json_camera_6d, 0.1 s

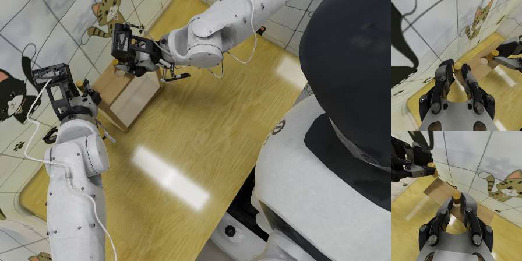R -199 -175 768, -90 10 42, 1 -97 24, 17. L -287 -109 738, -25 -67 69, 96 -29 7, 17. Camera 1023, 0 -23 -97
{"right": {"position": [-0.199, -0.175, 0.768], "rotation": [-0.436, -0.218, -0.873, 0.007, -0.971, 0.239], "gripper": 0.017}, "left": {"position": [-0.287, -0.109, 0.738], "rotation": [-0.150, -0.680, -0.717, 0.956, -0.286, 0.071], "gripper": 0.017}}

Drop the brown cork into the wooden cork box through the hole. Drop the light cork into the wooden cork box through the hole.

{"right": {"position": [-0.200, -0.172, 0.778], "rotation": [-0.440, -0.214, -0.872, 0.004, -0.972, 0.236], "gripper": 0.000}, "left": {"position": [-0.287, -0.109, 0.738], "rotation": [-0.149, -0.680, -0.718, 0.956, -0.285, 0.072], "gripper": 0.000}}
